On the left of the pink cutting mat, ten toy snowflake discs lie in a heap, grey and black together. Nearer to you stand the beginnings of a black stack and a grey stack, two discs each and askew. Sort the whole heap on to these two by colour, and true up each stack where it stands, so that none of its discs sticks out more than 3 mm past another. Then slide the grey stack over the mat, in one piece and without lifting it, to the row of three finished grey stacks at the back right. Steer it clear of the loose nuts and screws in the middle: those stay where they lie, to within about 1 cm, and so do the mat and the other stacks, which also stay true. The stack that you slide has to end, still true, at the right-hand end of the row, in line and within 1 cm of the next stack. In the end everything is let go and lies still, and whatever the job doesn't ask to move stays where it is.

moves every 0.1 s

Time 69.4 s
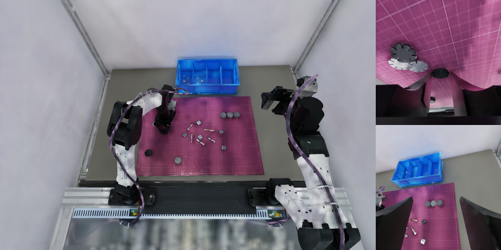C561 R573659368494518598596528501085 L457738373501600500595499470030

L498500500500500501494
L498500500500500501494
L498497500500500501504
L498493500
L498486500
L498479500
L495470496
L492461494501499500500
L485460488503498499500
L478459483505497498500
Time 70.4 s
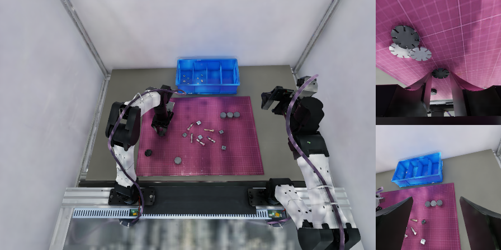C561 R573659368494518598596528501085 L453735368498600495596500472030

L476466480506497497500
L478476481505498498500
L488483491504500498500
L497487499504502498500
L503486506505503498500
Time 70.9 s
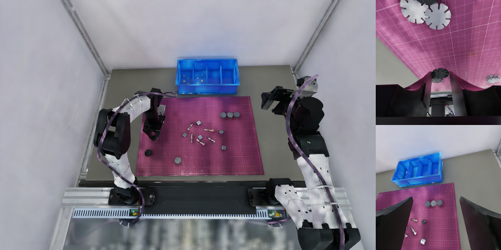C561 R573659368494518598596528501085 L446731361498600494597501477030

L503486507506503498500
L503486507506503498500
L503486507506503498500
L503487507505502498500
L503490506504502498500
L502494504502501499500
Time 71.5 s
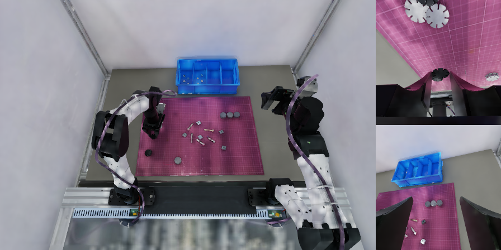C561 R573659368494518598596528501085 L446728362499600498597500475030

L502497503
L502498503
L502498503
L502498503
hold
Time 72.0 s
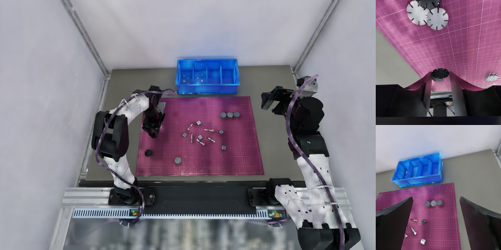C561 R573659368494518598596528501085 L446727363500600500597500475030

hold
L500502498
L500502498
L500502498
L500502498
L500502498
L500502498
L500502498
L500501498
L494503487500493500500
L489505476500486500500
L482509462500478499500
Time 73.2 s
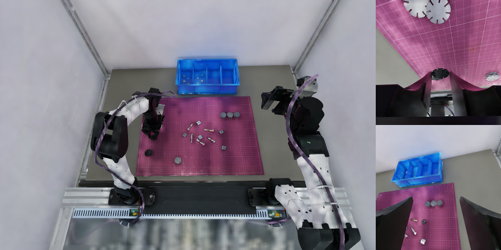C561 R573659368494518598596528501085 L445729358499600496598501479030

L479508458502473499500
L481509466505473499500
L485512474505475499500
L491515486505482499500
L495517493504486499500
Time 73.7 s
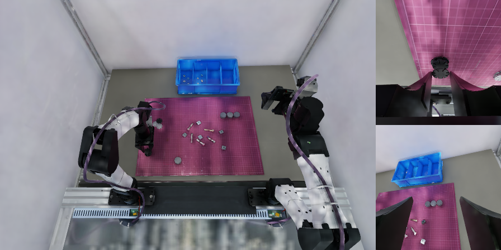C561 R573659368494518598596528501085 L438733343499600496600501506030

L498513500504491499500
L500508503504495499500
L499504504504496499500
L499503502503497499500
L499503501502498499500
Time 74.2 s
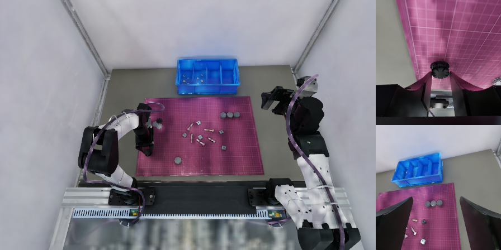C561 R573659368494518598596528501085 L438735344499600498599501511030

L498502500
hold
hold
hold
hold
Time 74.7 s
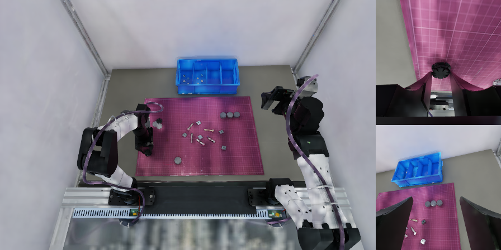C561 R573659368494518598596528501085 L438735344500600500599500512030

hold
hold
hold
L500500499500500500514
L500500499500500500508
L500496499500500500506
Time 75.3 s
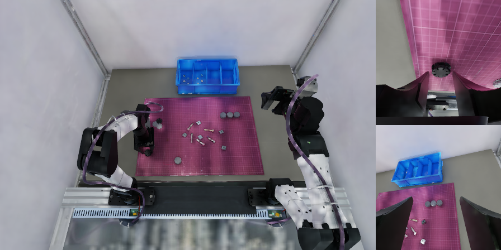C561 R573659368494518598596528501085 L438735344500600499599500512039

L501491500
L501485500
L501480500
L504476512499496500500
L508474526500493500500
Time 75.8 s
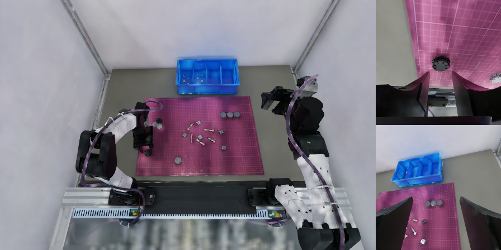C561 R573659368494518598596528501085 L438730345500600501599500514038

L514479544500487500500
L518489553497483500500
L521500558495480500500
L522506561495478499500
L521510555496479499500
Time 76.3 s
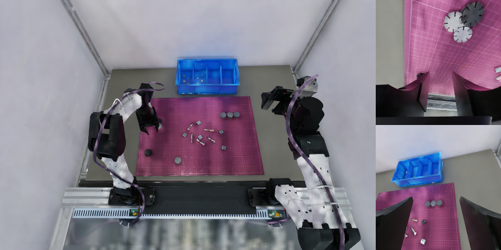C561 R573659368494518598596528501085 L444727369500600503594499534038

L519514549496481499500
L514518531496486500500
L510520519496490500500
L506515506497494500500
L505508505498496500500
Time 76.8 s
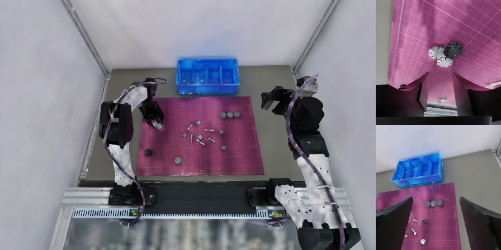C561 R573659368494518598596528501085 L448733379500600500588500548038

L504504506
L504503506
L504503506
L504503505
L503503504
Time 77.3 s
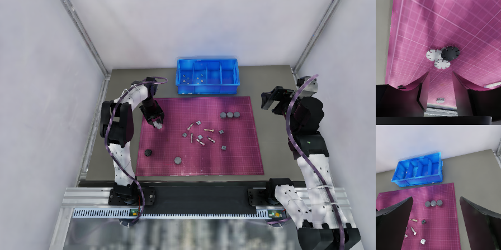C561 R573659368494518598596528501085 L448733381500600501587499549038

L502503500
L502501499
L502500498
L502499498
L501499498
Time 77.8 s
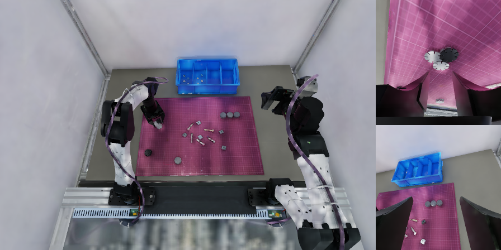C561 R573659368494518598596528501085 L449734381500600500587500549038

hold
hold
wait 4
L500504501
L500507502
L500508502500501500500
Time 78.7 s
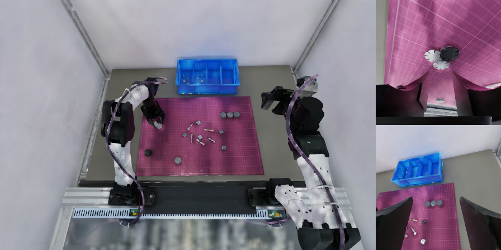C561 R573659368494518598596528501085 L449734380500600499587500549038

L500511502
L500513502
L500513502
L500512502
L500512500
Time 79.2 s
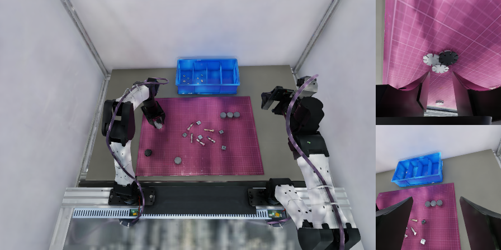C561 R573659368494518598596528501085 L449735381500600500587500549038

L499513498
L499512497
L499511496
L499511496
L499510496
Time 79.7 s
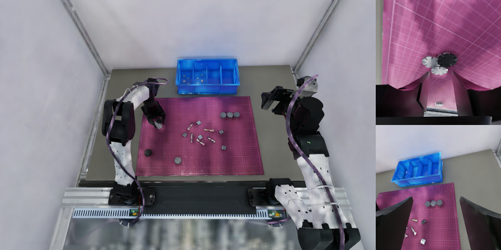C561 R573659368494518598596528501085 L449736382501600500587499549038

L499510496
L499508496
L499505498
hold
hold
hold
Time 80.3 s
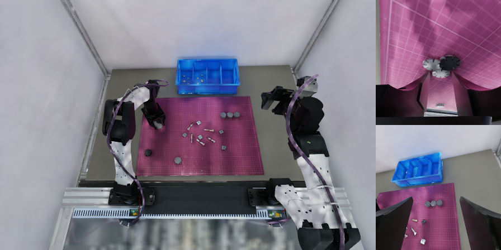C561 R573659368494518598596528501085 L449738381500600499587500549038

L500501500501500500486
L500501500501500500486
L499501499500500501490
L498500499500500501495
L498500499500500501495
L498500499500500501495
L498497499500500501505
L498493499
L498486499
L498479499
L500471494500505501500
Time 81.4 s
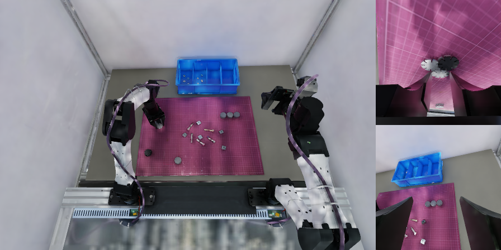C561 R573659368494518598596528501085 L449738380501600499587499549030

L502463490501510501500
L506460479502522501500
L510459469503533500500
L511466461503538501500
L510476458502540501500
